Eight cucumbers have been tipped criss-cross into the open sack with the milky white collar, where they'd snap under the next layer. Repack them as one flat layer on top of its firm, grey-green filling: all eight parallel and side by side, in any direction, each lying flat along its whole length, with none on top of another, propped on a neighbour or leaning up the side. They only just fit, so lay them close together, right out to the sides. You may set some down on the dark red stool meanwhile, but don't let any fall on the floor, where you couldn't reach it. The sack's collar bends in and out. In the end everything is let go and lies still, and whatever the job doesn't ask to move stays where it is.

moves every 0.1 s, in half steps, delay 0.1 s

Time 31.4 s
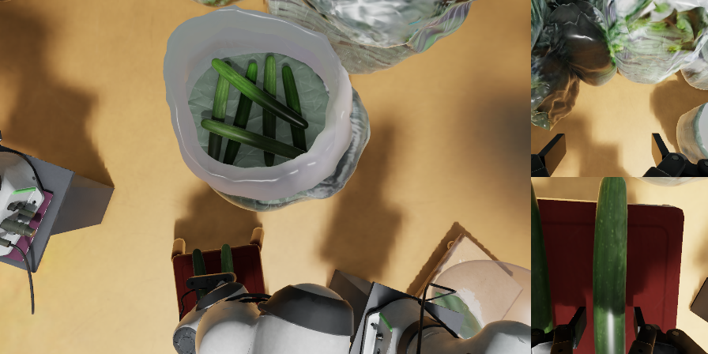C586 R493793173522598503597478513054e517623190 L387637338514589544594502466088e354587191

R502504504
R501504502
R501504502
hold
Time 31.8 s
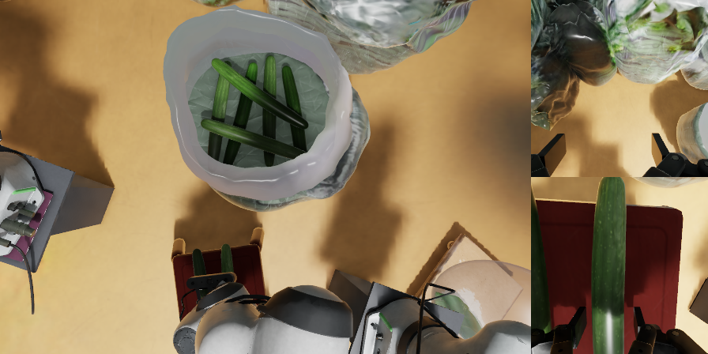C586 R493793173522598504597478513054e518622190 L387637338514589544594502466088e354587191

R496490500
R493478499
R488450497
R483424497
R478378499
R477342507496500497500
R480310527495496498500
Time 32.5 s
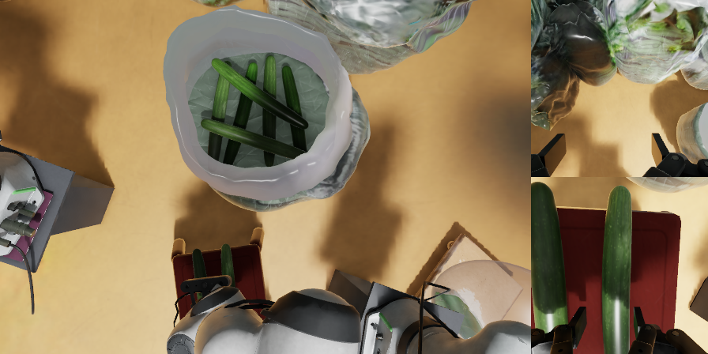C586 R489785173520598505597479513054e520616190 L387637338514589544594502466088e354587191

R485292549493490499500
R499290578493484499500
R510296597491480500500
R516306610489478501500
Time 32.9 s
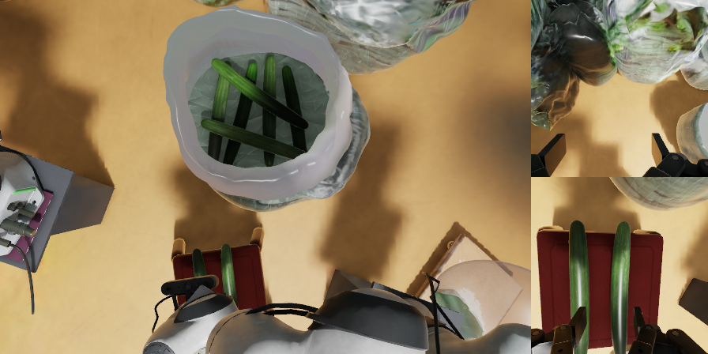C586 R482755182519598504596481518054e534594195 L387637338514589544594502466088e354587191

R518312613490476502500
R519320617490474502500
R519324617491472504500
R524332621491470504500
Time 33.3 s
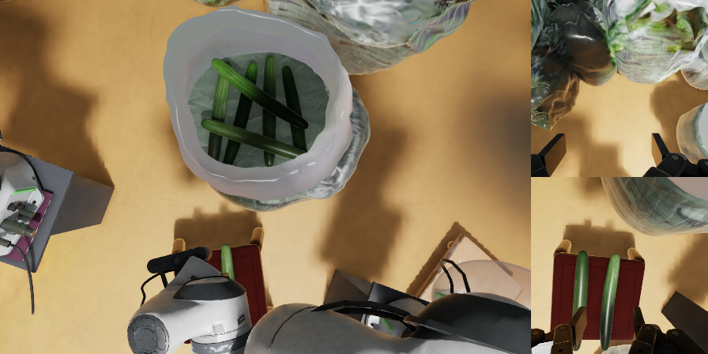C586 R482729200517599501595483528054e552578196 L387637338514589544594502466088e354587191

R525338625491468504500
R532350635489464505500
R535358641487460506500
R537374650487456506500
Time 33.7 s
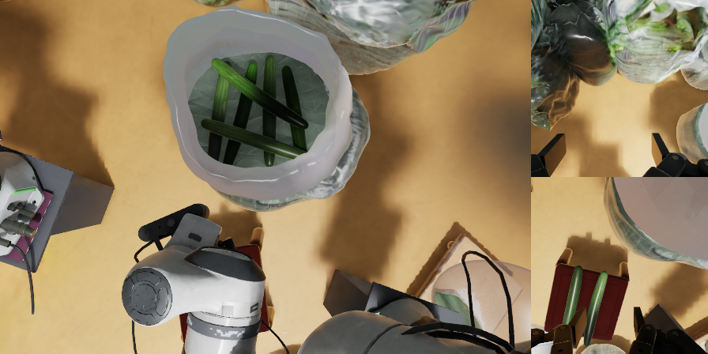C586 R486708221514599501589487543054e566569192 L387637338514589544594502466088e354587191

R538386657486454509500
R543406663485452509500
R547420668483450510500
R554440671483448510500
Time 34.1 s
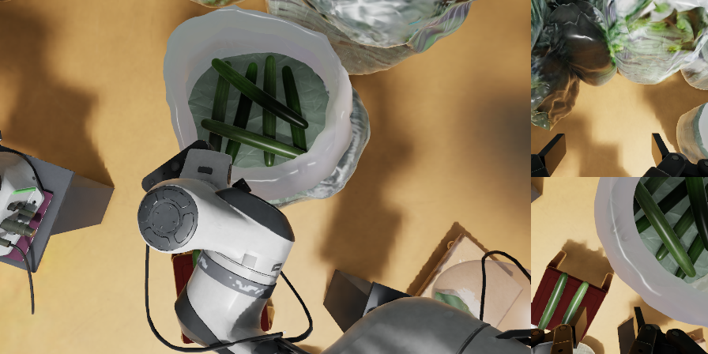C586 R492694243512599500580490559054e572567190 L387637338514589544594502466088e354587191

R554454673483446510500
R553492670480442514500
R547526666479440516500
R533586637475442518500
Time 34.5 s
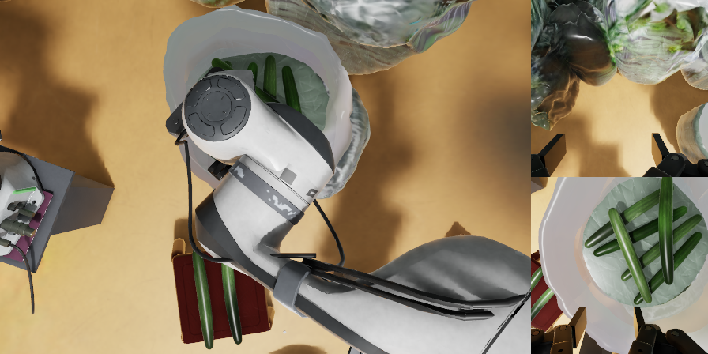C586 R503688268509600498563496578054e576568197 L387637338514589544594502466088e354587191

R521634607474444519500
R500662566476454520500
R484670541481462520500
R474648525484472518500
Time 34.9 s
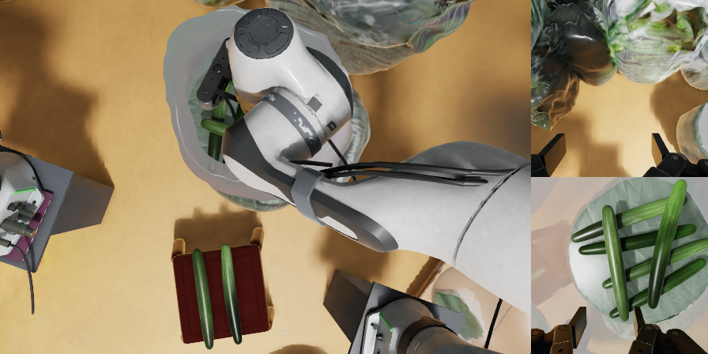C586 R510705281504599487543510590054e577577213 L387637338514589544594502466088e354587191

R474620519490478516500
R477580522495484513500
R481552526499486512500
R487526528500490509500
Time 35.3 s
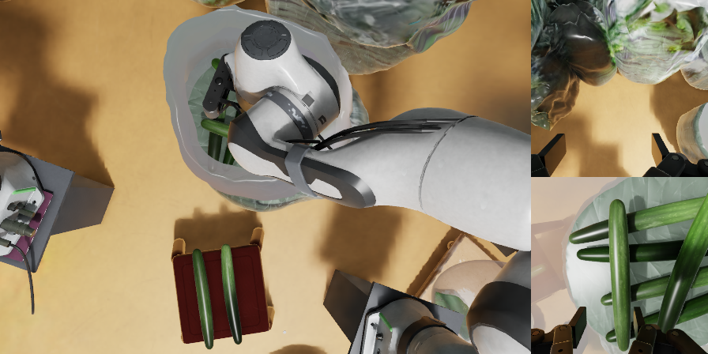C586 R508724280500598480533519592054e576587225 L387637338514589544594502466088e354587191

R489510527502492508500
R491502528503494507500
R492500526503494505500
R493500523503496505500
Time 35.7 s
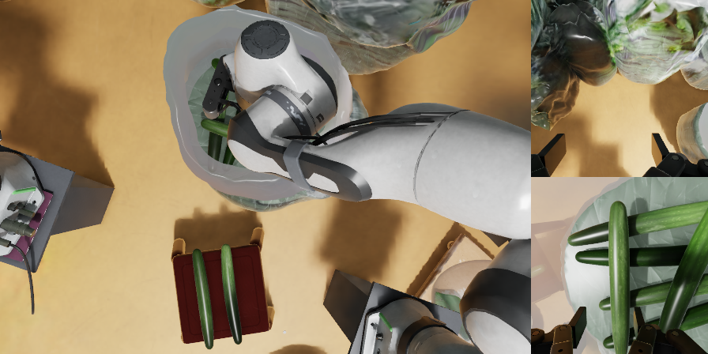C586 R507725280500598479532520593054e575589226 L387637338514589544594502466088e354587191

R493502523503496505500
R494502520503496505500
R496504515
R497504508
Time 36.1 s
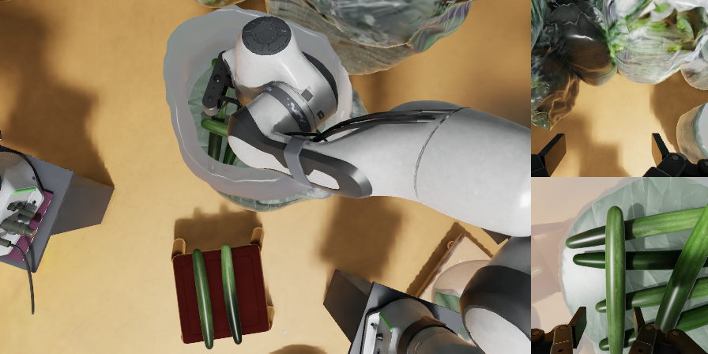C586 R507725283498598480530519594054e576589227 L387637338514589544594502466088e354587191

hold
hold
R498498496
R498496496
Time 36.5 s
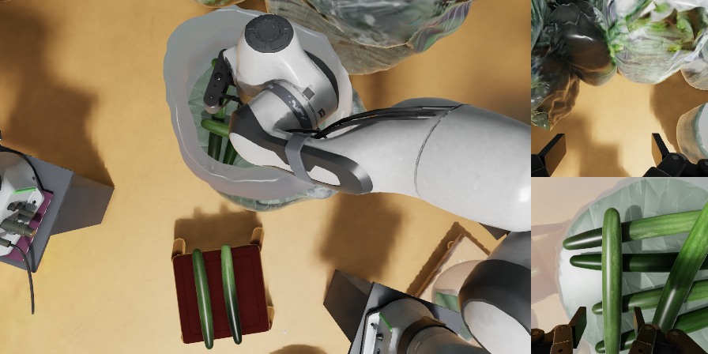C586 R507726284497598481529519594054e576590228 L387637338514589544594502466088e354587191

R498496496
hold
hold
R504498498
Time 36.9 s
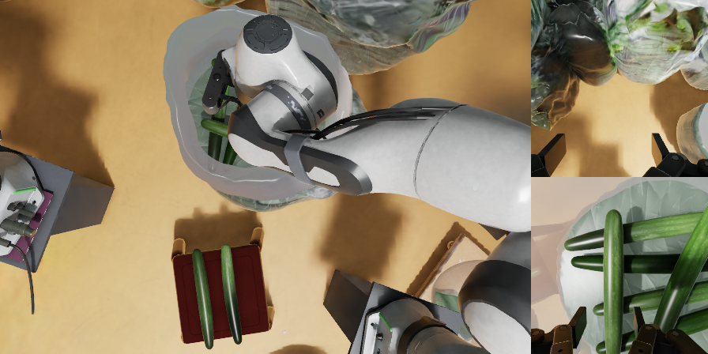C586 R506726283497598481529519594054e576590228 L387637338514589544594502466088e354587191

R504498498
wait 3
R502512495
R503524492
R503558483
R503590479499504498500
R501610478
R498616481
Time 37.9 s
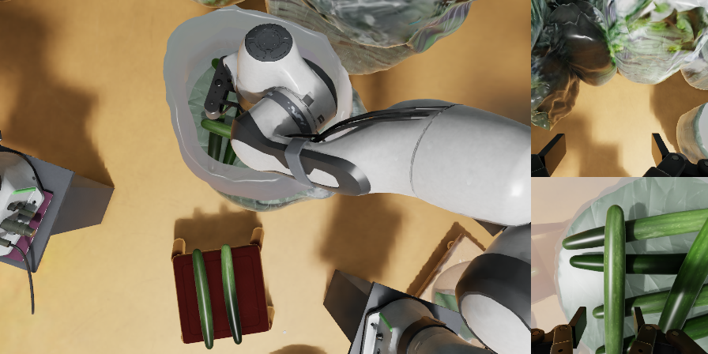C586 R507733281497598480529520594054e575593230 L387637338514589544594502466088e354587191

R495600485
R495582489
R496560495
R496546502
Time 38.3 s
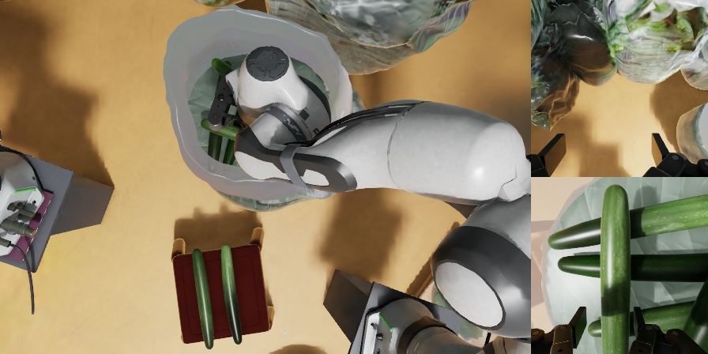C586 R507745277497598479529521593054e573599234 L387637338514589544594502466088e354587191

R498530505
R498520510
R498514510
R497512512
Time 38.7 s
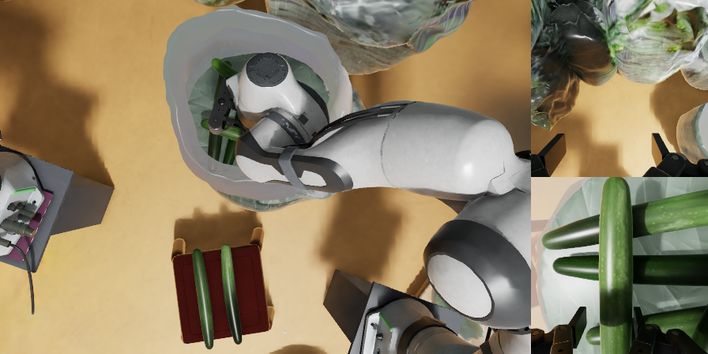C586 R507749277497598479529521593054e573601235 L387637338514589544594502466088e354587191

R498512510
R498512510
R497512508504502498460
R498508505502502499460
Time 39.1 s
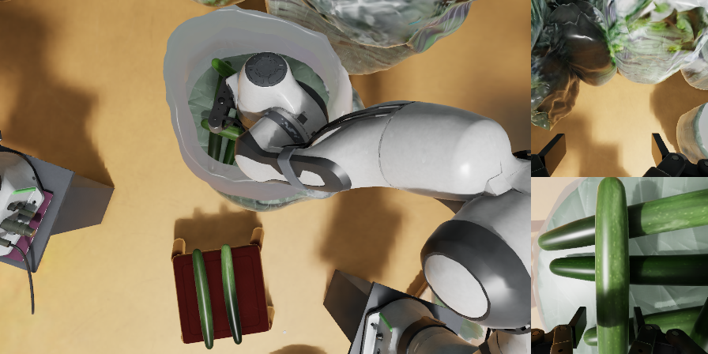C586 R507749277497598480530520593052e572601235 L387637338514589544594502466088e354587191

R499504503502500499460
R501502502500500500460
R500500500500500500468
R500498500500500500468
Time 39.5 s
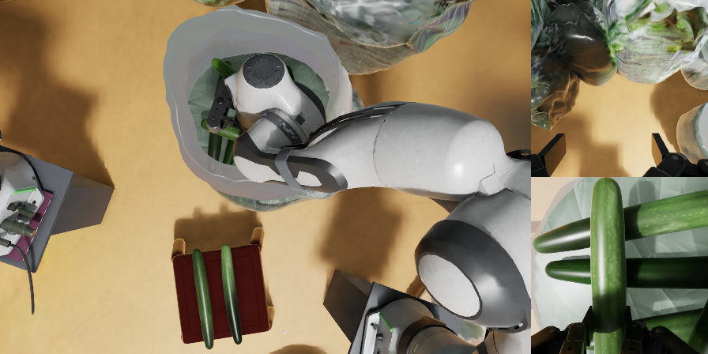C586 R507750278498598481531519593032e571602235 L387637338514589544594502466088e354587191

R500498500500500500468
R500498500
R500498500
R500498500
R500498500
R500498500
R500498500
R500498500
R500498500
R500486500
R500474500
R496456502500506500490
R491440504500510500490
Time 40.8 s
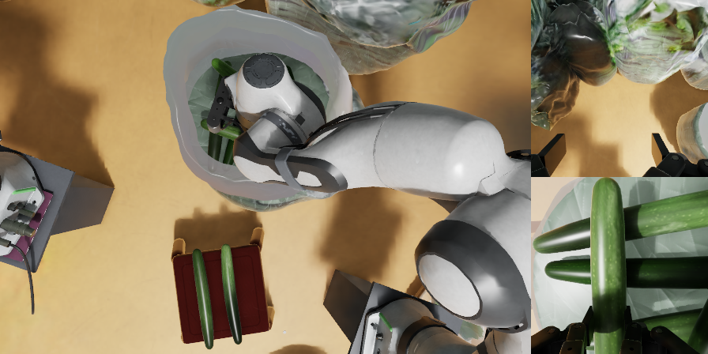C586 R506750278498598481531519593032e571602234 L387637338514589544594502466088e354587191

R476444509498528501490
R463454511496542502490
R452466511495554503490
R446478512495560503490
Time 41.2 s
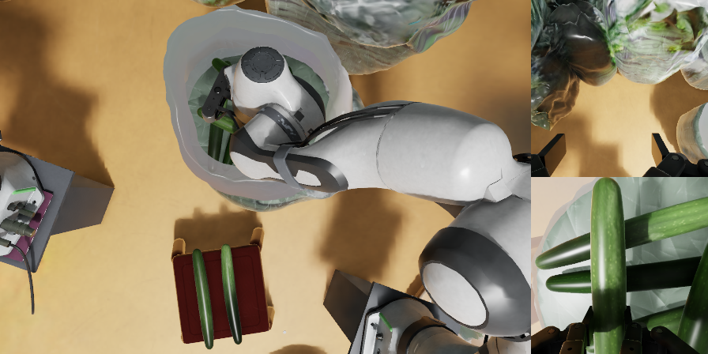C586 R503745282495598483543517589032e571600233 L387637338514589544594502466088e354587191

R441484515494564505490
R439490520494564505490
R441500521494560505490
R446506521494556505490
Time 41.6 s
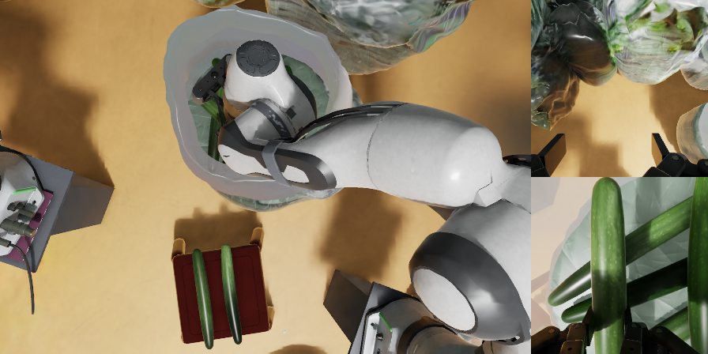C586 R495743284489598484567519572032e568601233 L387637338514589544594502466088e354587191

R460522514494540505490
R473534508495526504490
R485536505495514504490
R488534503497508504490
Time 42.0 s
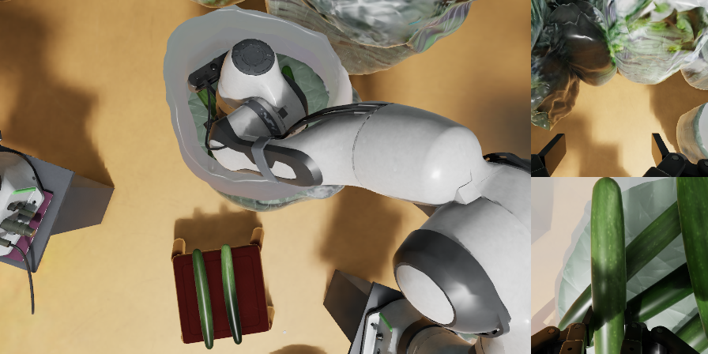C586 R491746286485598486579520558032e565604234 L387637338514589544594502466088e354587191

R490522502497506504490
R489508501497504504490
R489500501
R491496500
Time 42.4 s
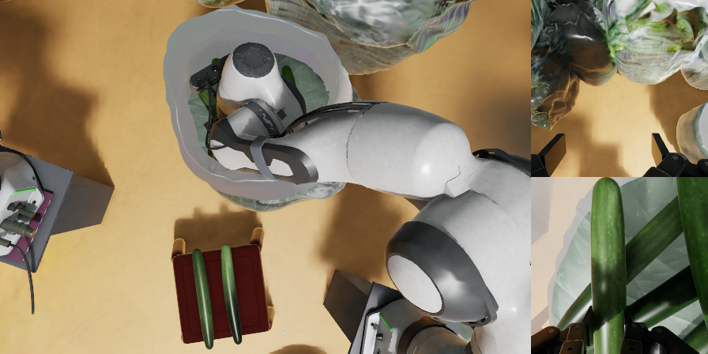C586 R490749287485598486580521557032e564607235 L387637338514589544594502466088e354587191

R491496500
R493498499
R493498499
R495500498
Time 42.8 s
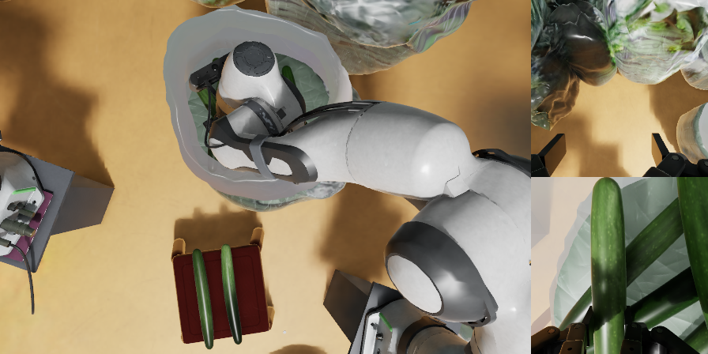C586 R490749287484598485581522555032e564607235 L387637338514589544594502466088e354587191

hold
hold
hold
hold
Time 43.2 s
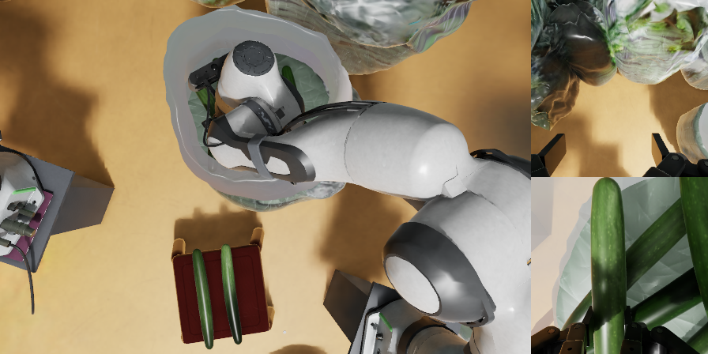C586 R489749287483597485581522555032e564607235 L387637338514589544594502466088e354587191

hold
R502500499500500500520
R502500499500500500520
R502500499500500500520
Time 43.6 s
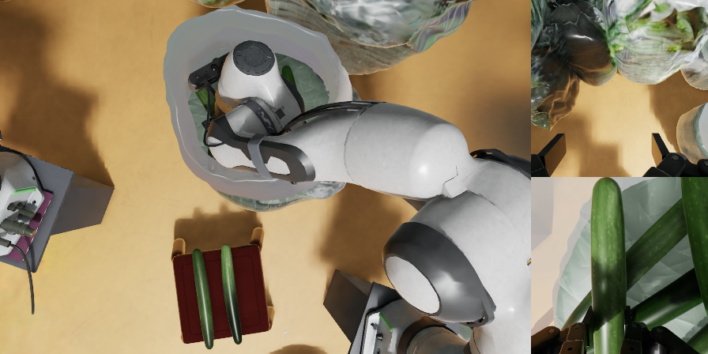C586 R489749287483597485580523555035e564607235 L387637338514589544594502466088e354587191

R504500498500500500513
R503500496
R503500496
R503500496
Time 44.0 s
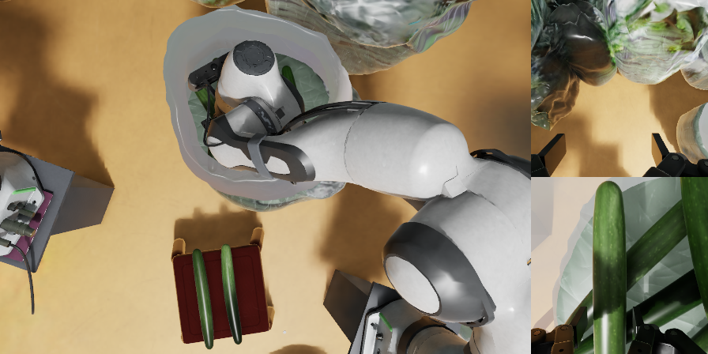C586 R489749287483597485580523555052e564607235 L387637338514589544594502466088e354587191

R503500496
R503500496
R503500496
R503500496
hold
R504488500
R506478504
R513456509
R519438513
R539414522499498498500
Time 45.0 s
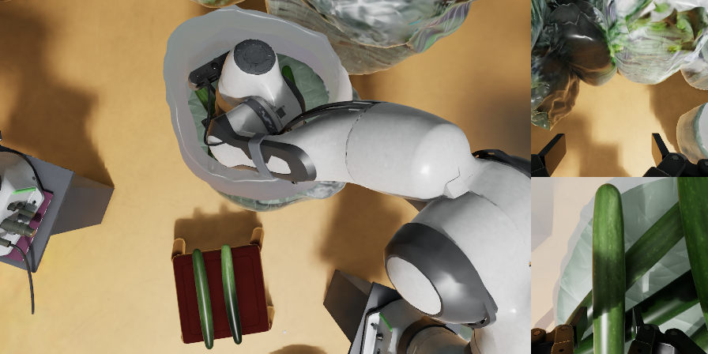C586 R489747288483597486580522555052e565606234 L387637338514589544594502466088e354587191

R557398527501494497500
R577404537507482492500
R590416542514470487500
R593444538519460480506
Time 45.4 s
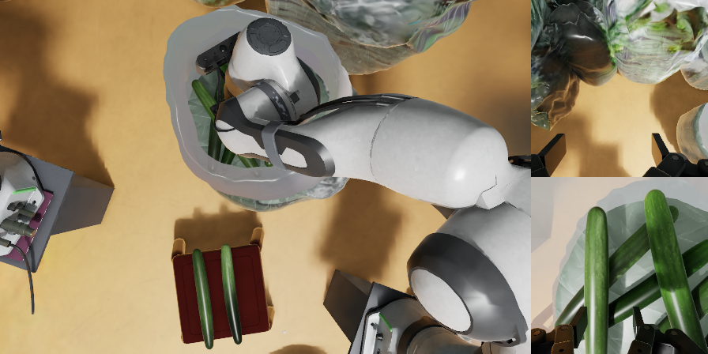C586 R496736295483598488578520559052e568599232 L387637338514589544594502466088e354587191

R592468536521454475506
R579486527519458475505
R566492524518462476500
R550494517513470481500
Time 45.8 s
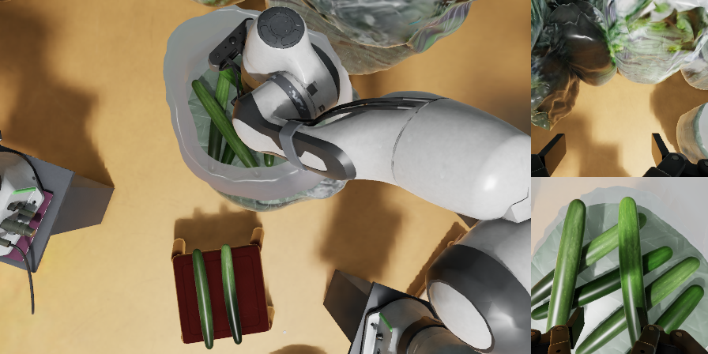C586 R507731301493600496567508574058e571594229 L387637338514589544594502466088e354587191

R535492514510478484500
R522490510508486489500
R516490506507490490500
R512490503506494493500
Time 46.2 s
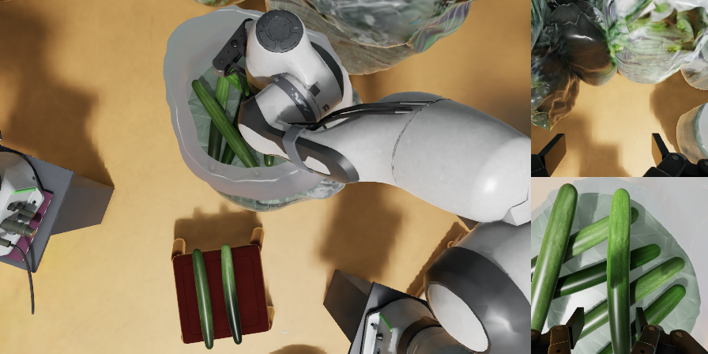C586 R511732303498600499560502580058e571594229 L387637338514589544594502466088e354587191

R512490501504496494500
R512490501504496494500
R511490504504496494500
R510492502504496494500
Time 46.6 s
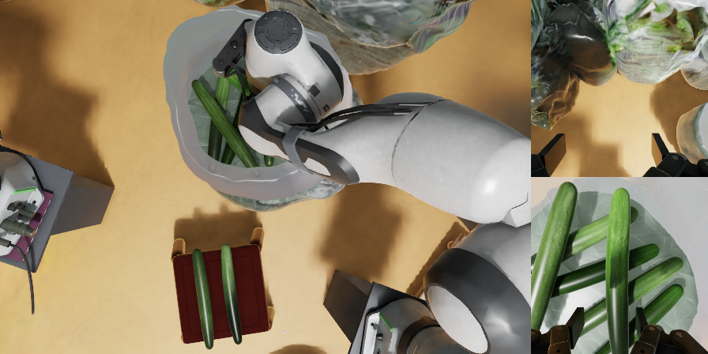C586 R512731303499600500558501581058e570593229 L387637338514589544594502466088e354587191

R506494499
R504496498
hold
hold
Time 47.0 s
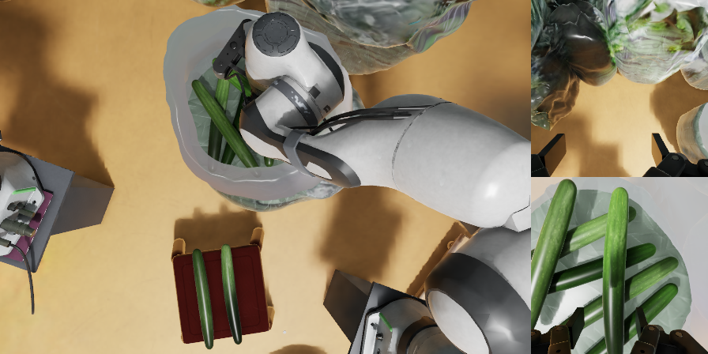C586 R513730303501600502556498583058e570593228 L387637338514589544594502466088e354587191

hold
hold
hold
hold
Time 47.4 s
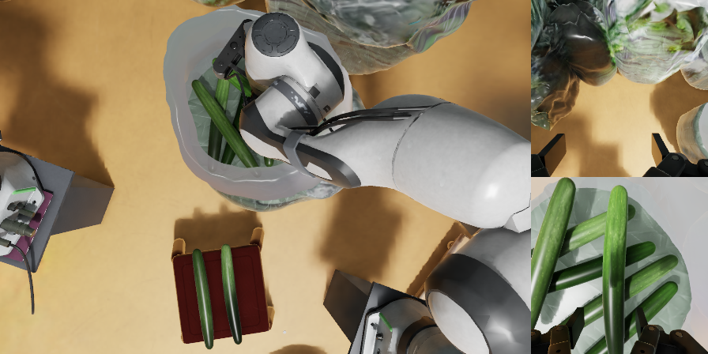C586 R513730303502600501557498582058e570592228 L387637338514589544594502466088e354587191

hold
R494516505
R488530508501502502500
R484562512
R478592519
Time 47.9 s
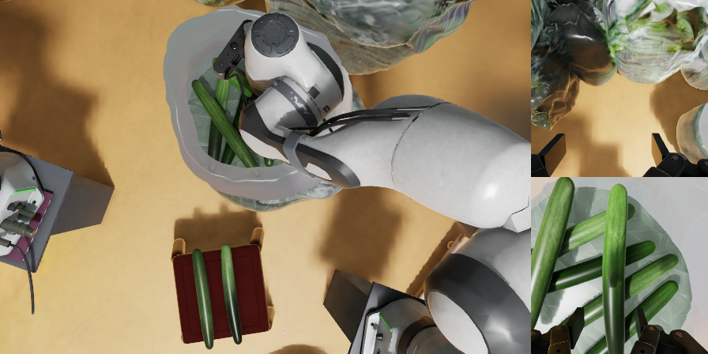C586 R513731302503600501558498582058e569594229 L387637338514589544594502466088e354587191

R477602522
R478602524
R480584523
R482566522503502505500
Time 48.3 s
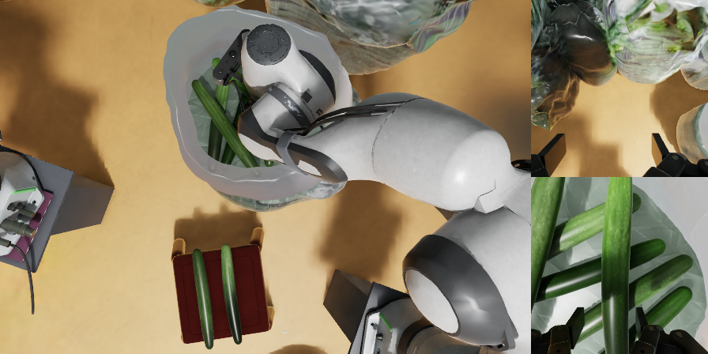C586 R513742302503600500558498582058e567599232 L387637338514589544594502466088e354587191

R482542524503502505500
R482526522504500505500
R483518521504500505500
R484514518504500505500
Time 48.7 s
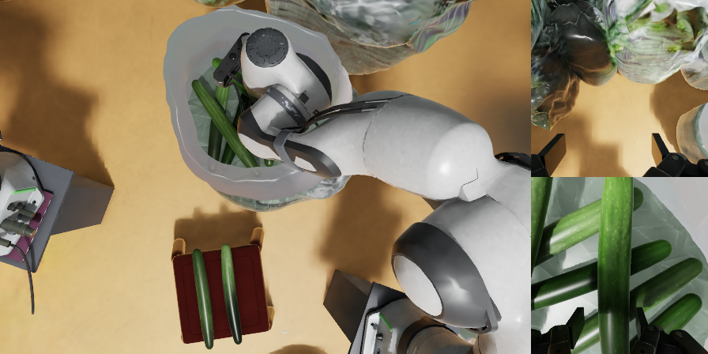C586 R513747303503600499558498581058e566603234 L387637338514589544594502466088e354587191

R485514516503500505500
R485516516503500505500
R489516514503500505460
R492514511502500504460
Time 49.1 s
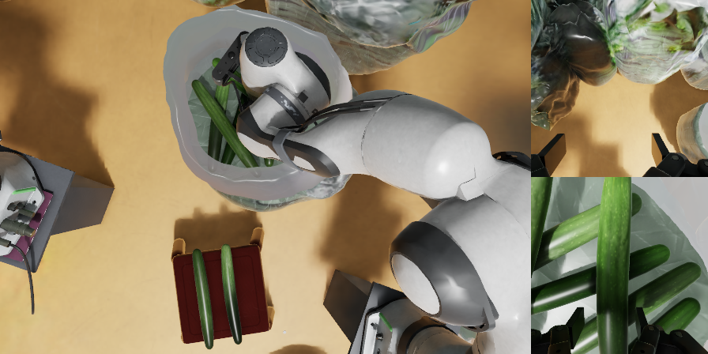C586 R511748304502600500558498581057e566604234 L387637338514589544594502466088e354587191

R496508506501500502460
R497502504501500502460
R498496501500500500464
R499496498500500500468
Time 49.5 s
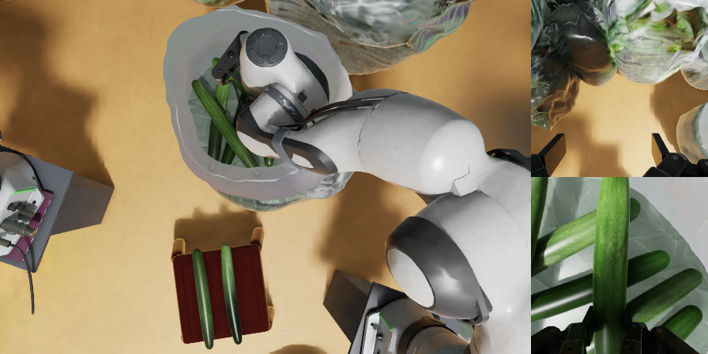C586 R511750305501600501559498581032e565606235 L387637338514589544594502466088e354587191

R499496498500500500468
R499496498500500500468
R499496498
R499496498
R499496498
R499496498
R499496498
R499496498
R499496498
R499496498
R499496498
R499496498
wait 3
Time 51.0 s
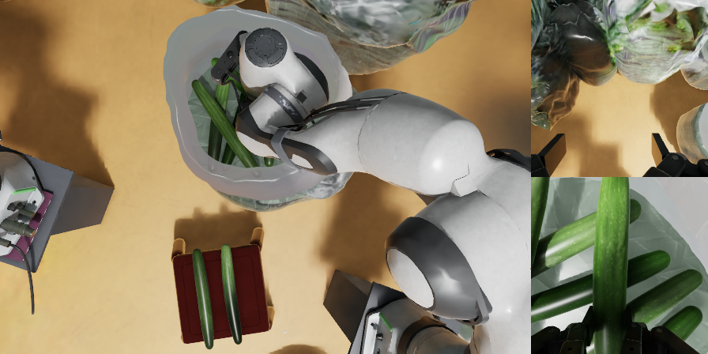C586 R510749305501600501558498581032e565606235 L387637338514589544594502466088e354587191

hold
R504498498
R504498498
R504498498
R504488498
R504478498
R498464492500506500490
R494452483500512500490
R483460464498526501490
